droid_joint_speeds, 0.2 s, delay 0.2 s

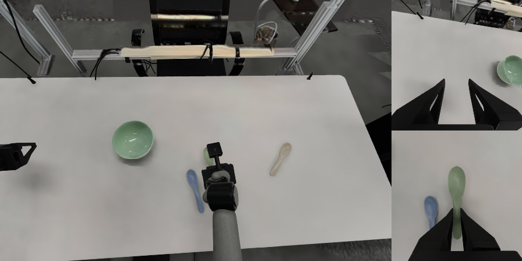R joints 18 26 7 -118 -4 68 -28, 451 -295 60, 40 9 -91, 20 -98 -1, 14. L joints 16 19 18 -125 21 66 -12, 517 299 165, 67 -12 -73, 1 -99 17, 49. Torso joints 720. Base. Camera 310 -203 772, 39 -4 -92, -2 -100 4

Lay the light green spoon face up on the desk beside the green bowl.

[-0.10, -0.66, -0.17, 0.11, -0.14, 0.25, 0.51, 1.00, 0.00, 0.00, 0.00, 0.00, 0.00, 0.00, 0.00, 0.45, 0.000, 0.000, 0.000, -0.01]
